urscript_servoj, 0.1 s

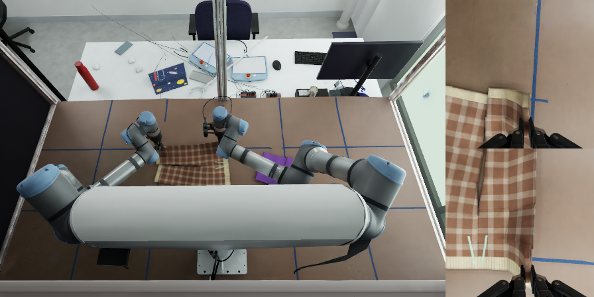R joints 39 -25 57 -84 115 -33, 600 6 97, 0 2 -100, 100 6 0, 12. L joints -54 -116 -87 -100 -125 -141, 579 379 96, 0 1 -100, 100 4 0, 11. Camera -163 -26 1544, 44 1 -90, -1 -100 -2
servoj([0.6817, -0.4339, 0.9942, -1.4669, 2.0152, -0.5844]) # right
rq_move(221) # right
servoj([-0.9353, -2.0290, -1.5151, -1.7411, -2.1849, -2.4536]) # left
rq_move(222) # left

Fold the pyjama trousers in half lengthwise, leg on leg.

servoj([0.6658, -0.5595, 1.3288, -1.6253, 1.9851, -0.4995]) # right
rq_move(254) # right
servoj([-0.9417, -1.9744, -1.7060, -1.6372, -2.1677, -2.3784]) # left
rq_move(255) # left
